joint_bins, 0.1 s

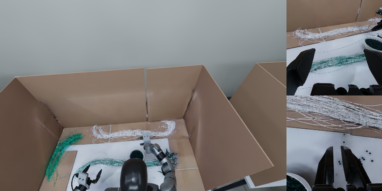R joints -59 -18 25 14 75 58 -48, 371 -48 53, 61 10 -79, 16 -99 -1, 12. L joints 11 19 78 -40 -23 49 -82, 156 288 179, 91 -33 -26, -33 -94 4, 82. Camera -67 -36 1089, 68 0 -73, -2 -100 -2

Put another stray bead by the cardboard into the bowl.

127 129 129 134 125 125 130 36 128 128 128 128 128 128 128 255
